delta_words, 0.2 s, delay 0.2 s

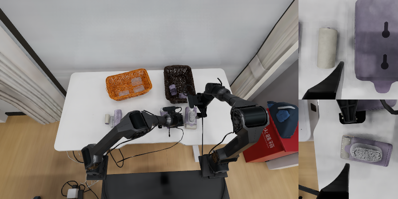R 281 862 423, -13 99 -2, -5 2 100, 80. L 130 980 394, -9 95 31, 99 5 15, 99. Camera 1014, 1 87 50, 100 -1 0

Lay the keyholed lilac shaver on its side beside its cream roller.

L right 2 down 4 away 6 tipaway 1 tipright 1 close 56
